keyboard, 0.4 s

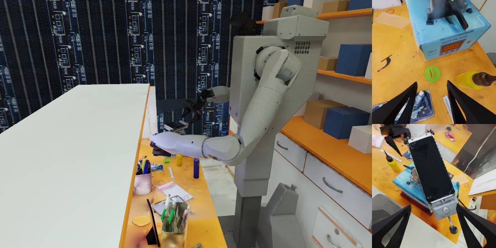R 10 542 1581, -63 70 -32, -61 -20 76, 89. L -126 674 1322, 13 71 69, 98 1 -19, 57. Camera 752, 0 34 94, 100 0 0

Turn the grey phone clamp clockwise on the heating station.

R> a2 f2 w21 i4 q8 l1 L> a1
